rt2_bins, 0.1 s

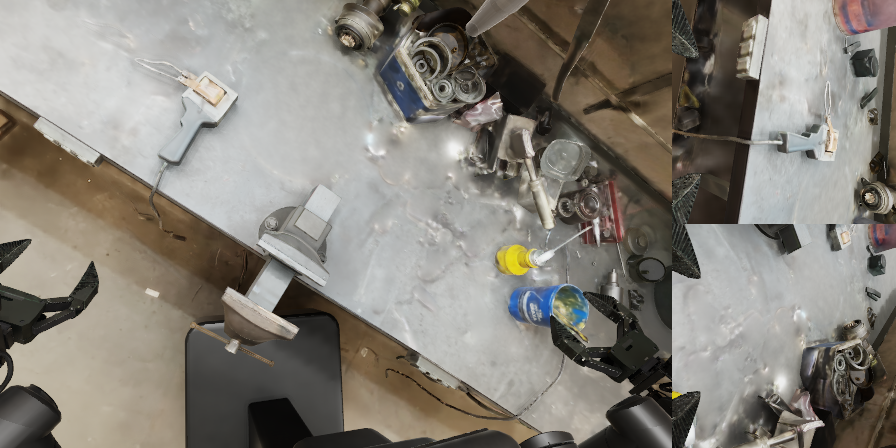R 241 -436 271, 70 32 -64, 41 -91 -2, 95. L 374 437 128, 74 -33 -59, -39 -92 3, 95. Camera 311 219 905, 12 -31 -94, -4 -95 30

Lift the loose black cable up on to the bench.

0 110 130 129 123 140 133 0 128 128 128 128 128 128 0
